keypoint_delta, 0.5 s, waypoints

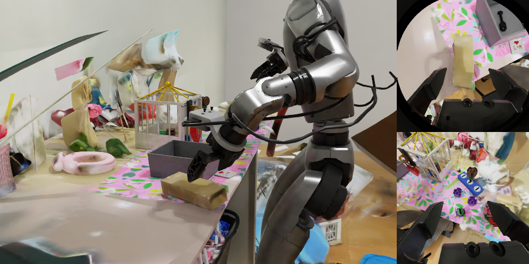R 178 207 1512, -80 60 -8, -9 2 100, 82. L 17 305 906, -42 81 41, 68 -2 73, 82. Camera 368, 0 24 97, 100 0 0

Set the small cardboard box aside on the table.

L479528509492503492503500496
